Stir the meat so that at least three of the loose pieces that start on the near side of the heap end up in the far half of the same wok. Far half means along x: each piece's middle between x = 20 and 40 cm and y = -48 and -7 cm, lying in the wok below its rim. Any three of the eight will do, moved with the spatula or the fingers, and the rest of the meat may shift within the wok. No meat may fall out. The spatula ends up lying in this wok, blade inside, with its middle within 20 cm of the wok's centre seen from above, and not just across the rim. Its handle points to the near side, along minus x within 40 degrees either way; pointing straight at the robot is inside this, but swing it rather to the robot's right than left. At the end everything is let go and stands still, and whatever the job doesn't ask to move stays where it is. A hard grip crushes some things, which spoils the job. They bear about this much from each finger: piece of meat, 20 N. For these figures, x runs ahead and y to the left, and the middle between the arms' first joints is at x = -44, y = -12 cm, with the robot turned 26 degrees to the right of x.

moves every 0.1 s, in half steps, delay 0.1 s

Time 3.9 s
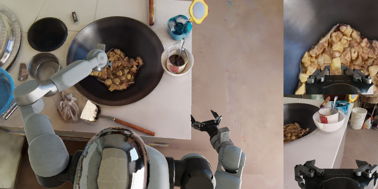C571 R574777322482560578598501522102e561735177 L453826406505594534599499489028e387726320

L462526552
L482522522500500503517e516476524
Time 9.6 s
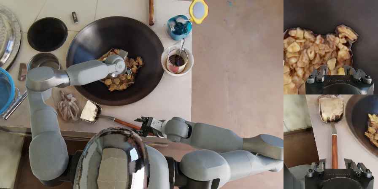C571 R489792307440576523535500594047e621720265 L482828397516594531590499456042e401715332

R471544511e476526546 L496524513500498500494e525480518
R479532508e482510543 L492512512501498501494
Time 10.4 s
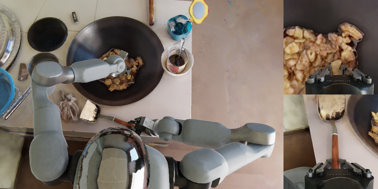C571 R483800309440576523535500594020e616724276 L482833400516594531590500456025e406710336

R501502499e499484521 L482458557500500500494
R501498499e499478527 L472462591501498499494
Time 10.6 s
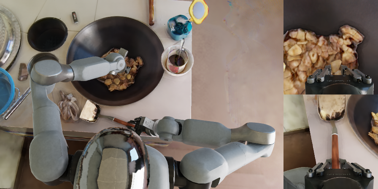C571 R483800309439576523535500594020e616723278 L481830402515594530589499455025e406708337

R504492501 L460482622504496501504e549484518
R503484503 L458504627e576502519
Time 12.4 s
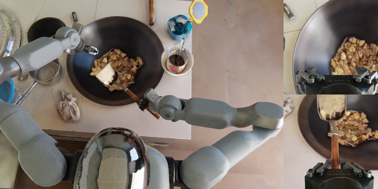C571 R496785341459583538569501572020e614705294 L430783407510594533596500472101e373671318

R505500562494516492490e466470556 L428434463501492501500
R503498544497510494490e475456545 L457462476e493446466
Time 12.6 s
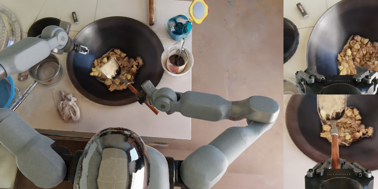C571 R497786347464586538574501568020e611705298 L422775403509594533597500475101e369663312

R502498521 L482490484e505468489
R502498510 L491494497
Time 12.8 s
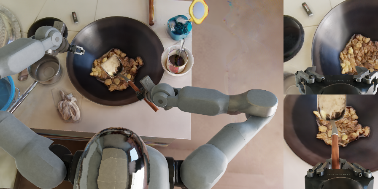C571 R497786351467587537576501565020e608700303 L417771401509594534597500476101e367658307

hold
R499496501
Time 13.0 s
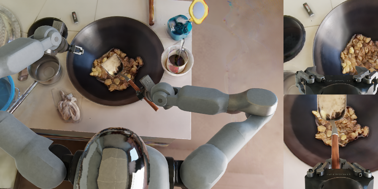C571 R498786352468587538576500565020e608700304 L416770400508594534597500476101e368657307

R497496503
R497496503
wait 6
R502506516497504497490
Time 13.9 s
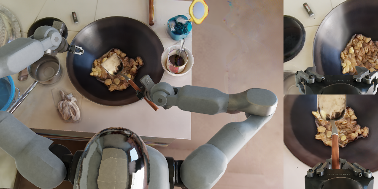C571 R497786352468587538577500564020e608700304 L416770400508594534597500476101e368657307

R501514531491508495490
R501532561487508488490e447472560
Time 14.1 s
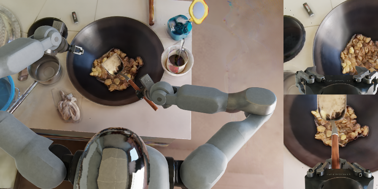C571 R497787353470588536578501563020e606699306 L416770400508594534597500476101e368657307

R498546581482508484490e426466576
R497566582481506482490
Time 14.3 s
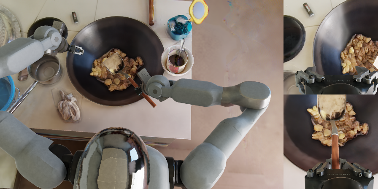C571 R497790359474591531579501561020e601697312 L416771400508594534597500476101e368657307

R494582574482504484490
R494584547487502488490
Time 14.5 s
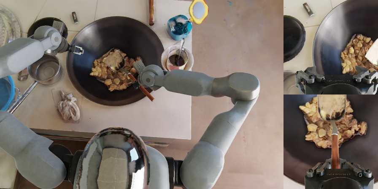C571 R495797367480594526580501560020e592696319 L416771400508594534597500476101e368657307

R500578530491500492490e438494537
R502556513496500496490e458486524
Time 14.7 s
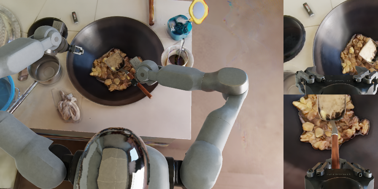C571 R494805371483596522580501560020e585696323 L416771400508594534597500476101e368657307

R509534508
R507516504
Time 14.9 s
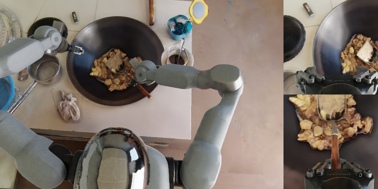C571 R494809371484596521580501560020e581695326 L416771400508594534597500476101e368657307

R506514500e481472512
R503512497499500499531e475460515
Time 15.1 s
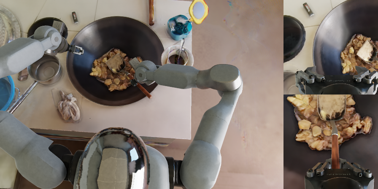C571 R494810372484596521580500559020e581695326 L416771400508594534597500476101e368657307

R507506501500500497531
R511484494503500500538
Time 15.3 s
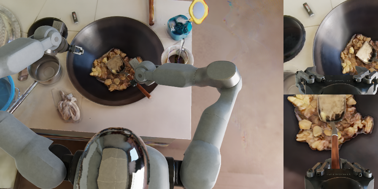C571 R494811372484596521580501559032e578691327 L416771400508594534597500476101e368657307

R515464484504500501520e514446494
R530418462509500505539e550416473
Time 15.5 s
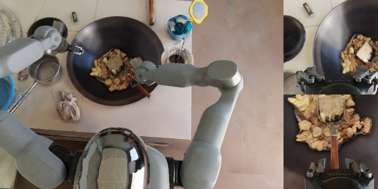C571 R494809372483596523581500559055e579688327 L416771400508594534597500476101e368657307

R546386445512498508532
R554380425512498511532
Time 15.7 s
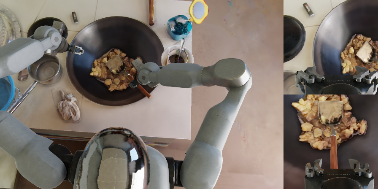C571 R496802370482595526581500559069e582681326 L416771400508594534597500476101e368657307

R555384415512498511517
R540420434507498507509
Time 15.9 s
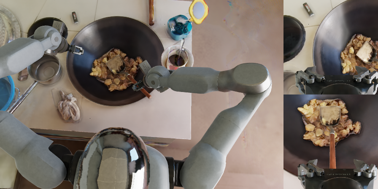C571 R503786362477592531581500559096e596673315 L416771400508594534597500476101e368657307

R525456458504498504500
R515486478e509476481
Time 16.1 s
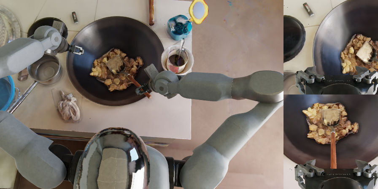C571 R506779357475591533581501559102e602669309 L416771400508594534597500476101e368657307

R508500488e497480497
R505506494
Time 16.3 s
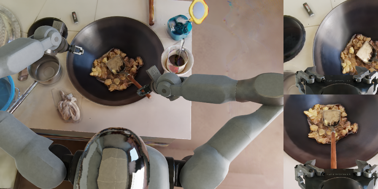C571 R507777355474590534580501560102e604667306 L416771400508594534597500476101e368657307

R504506496
R503506494
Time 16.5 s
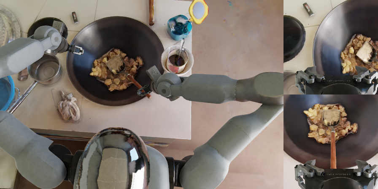C571 R507777355474590534580500560102e604666306 L416771400508594534597500476101e368657307

R504506496
R503504497
R501504499
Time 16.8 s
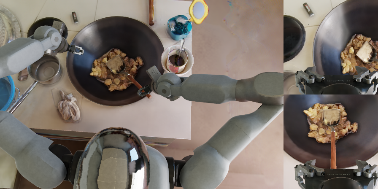C571 R507777355474590534580500560102e604666306 L416771400508594534597500476101e368657307

hold
hold
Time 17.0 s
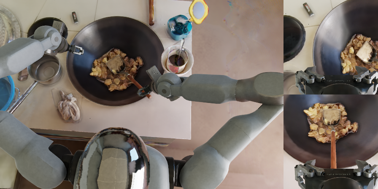C571 R507777355474590534580500560102e604666306 L416771400508594534597500476101e368657307

hold
hold
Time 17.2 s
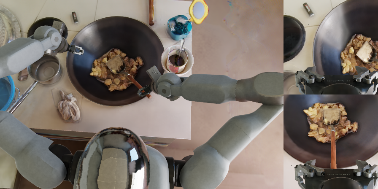C571 R507778355474591534580501560102e604666306 L416771400508594534597500476101e368657307

hold
hold
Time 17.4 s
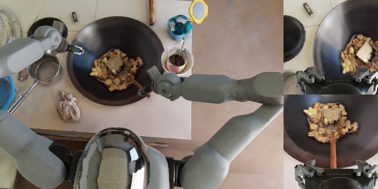C571 R508778355474591534580501560102e604666306 L416771400508594534597500476101e368657307

hold
hold
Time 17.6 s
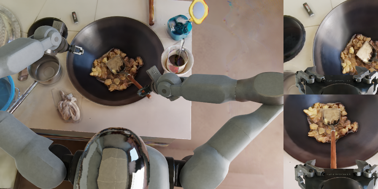C571 R508778355474591534580501560102e604666306 L416771400508594534597500476101e368657307

hold
hold
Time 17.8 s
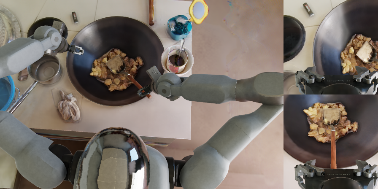C571 R508778355474591534580501560102e604666306 L416771400508594534597500476101e368657307

hold
hold
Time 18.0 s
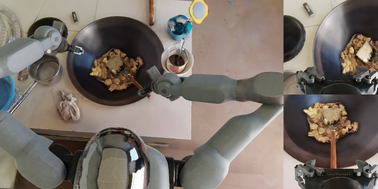C571 R508778355474591534580501560102e604666306 L416771400508594534597500476101e368657307

done
